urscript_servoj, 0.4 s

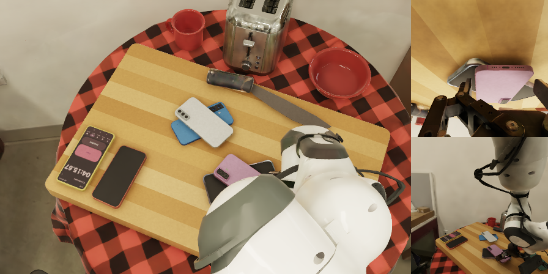R joints -41 52 24 -110 38 146 -136, 563 -53 63, 12 61 -78, -98 21 1, 88. Camera 98 -146 1146, 43 21 -88, 44 -90 0
servoj([-0.7086, 0.9062, 0.4228, -1.9250, 0.6585, 2.5488, -2.3650])
rq_move(1)

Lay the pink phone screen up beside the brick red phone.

servoj([-0.7049, 0.9079, 0.4204, -1.9203, 0.6575, 2.5479, -2.3681])
rq_move(0)
